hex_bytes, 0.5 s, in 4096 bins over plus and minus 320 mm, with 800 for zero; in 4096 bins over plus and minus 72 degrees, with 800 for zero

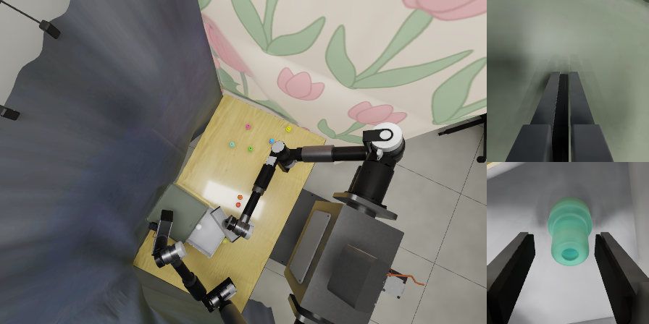R -103 1243 -151, -20 97 -14, 59 1 -81, 32. L -338 1130 -112, -24 91 35, 28 -28 92, 0. Camera 1359, 0 99 12, 100 0 0

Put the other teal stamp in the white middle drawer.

8A86E867B8468B4779996800800800800800800FEE
